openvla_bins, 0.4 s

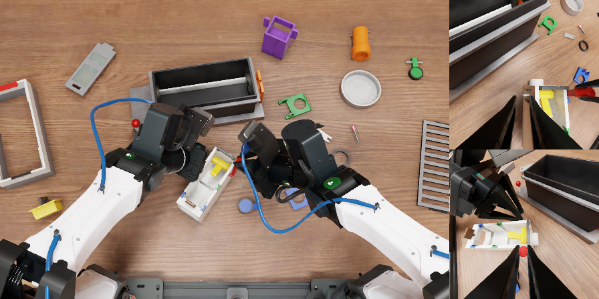R 33 27 821, -71 -9 70, 53 -72 45, 13. L -49 5 851, 45 -9 89, 82 44 -37, 21. Camera 895, 1 -31 -95

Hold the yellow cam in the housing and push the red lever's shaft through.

129 129 128 129 127 129 0 125 127 130 129 124 128 57
